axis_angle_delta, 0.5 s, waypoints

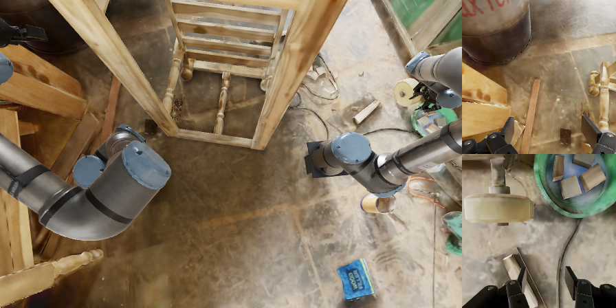R 217 -906 183, 0 0 -100, -98 -19 0, 55. L 378 522 605, 48 -1 -88, 0 -100 2, 88. Camera -151 -25 1229, 20 -1 -98, -10 -100 -1

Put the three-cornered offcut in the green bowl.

right position: 12.7 18.8 -2.6; rotation: -0.18 -0.21 0.96 1.8; gripper: 5.8
left gripper: 8.8
